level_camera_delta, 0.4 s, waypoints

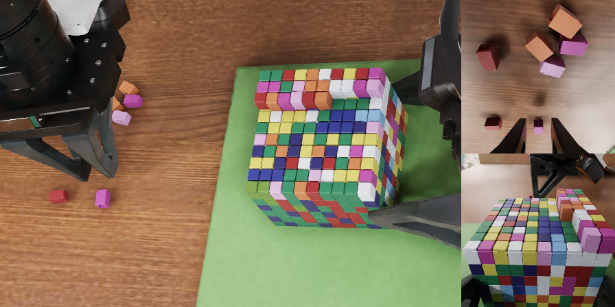R -151 670 336, -98 14 17, 17 0 99, 81. L -368 676 373, -1 96 -28, 100 0 -6, 19. Camera 698, -33 83 44, 93 37 0

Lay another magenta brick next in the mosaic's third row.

R500500500500500500498 L501507491499501501501
